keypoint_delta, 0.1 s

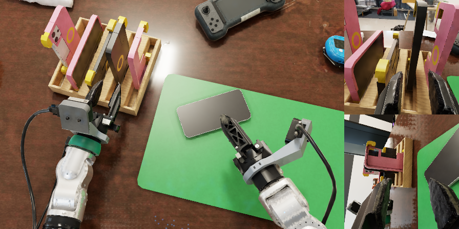R 104 596 178, -45 26 86, 34 94 -10, 45. L -124 625 265, 30 2 95, 95 -1 -30, 33. Camera 705, 0 95 32, 100 0 0

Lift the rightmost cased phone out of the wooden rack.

R500500500499496500502504499 L501500504504500499495500502
